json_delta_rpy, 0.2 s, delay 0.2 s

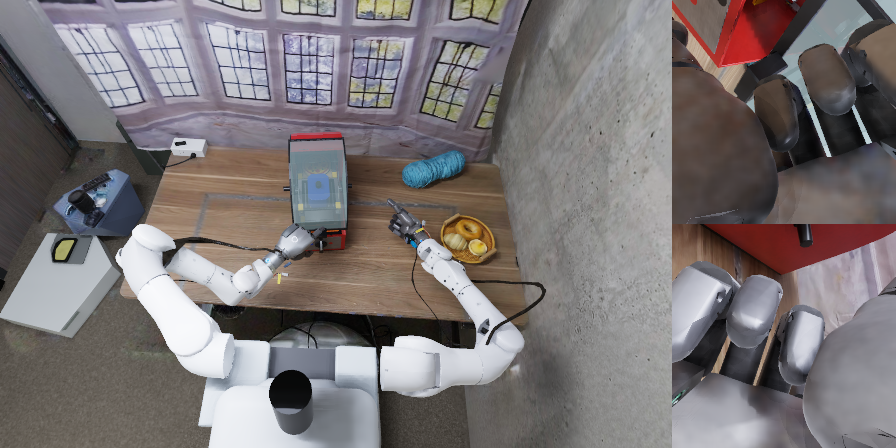R 635 -230 174, 50 85 17, -47 10 88, 83, tips -57 -118 237, -55 -218 237, -15 -137 142, 7 -135 145, 23 -142 130. L 479 30 166, 54 -26 -80, 71 -37 60, 71, tips -45 125 233, -46 211 234, -12 139 145, 10 140 147, 28 145 133. Camera -161 -49 1350, 52 0 -86, 4 -100 2

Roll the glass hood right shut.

{"right": {"grip": 0.90}, "left": {"position": {"x": 0.9, "y": 0.6, "z": -7.7}, "rotation": {"roll": -0.2, "pitch": -0.2, "yaw": -0.3}, "grip": 0.74}}
